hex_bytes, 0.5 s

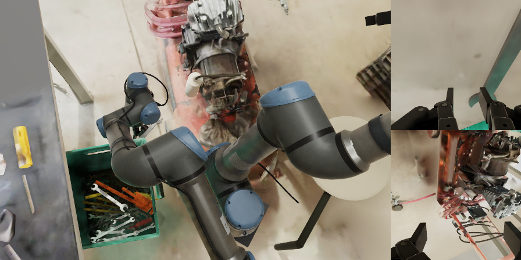R 431 890 512, -53 80 29, -83 -42 -36, 88. L -266 1687 435, -19 88 -43, 88 -5 -48, 32. Camera 1716, 0 97 26, 100 0 0

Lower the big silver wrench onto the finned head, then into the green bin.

80080080080080080000096A9DC79679F94A864A23
